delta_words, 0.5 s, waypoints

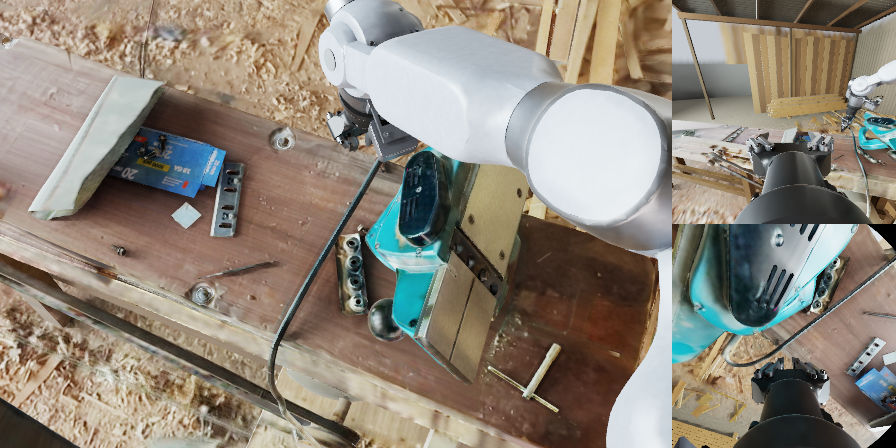R 33 902 565, -3 98 22, -92 6 -38, 18. L -383 683 263, 16 25 95, 99 0 -17, 90. Camera 941, 0 90 44, 100 0 0

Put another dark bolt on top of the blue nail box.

R right 8 down 10 away 2 tipnear 1 tipright 1 close 1
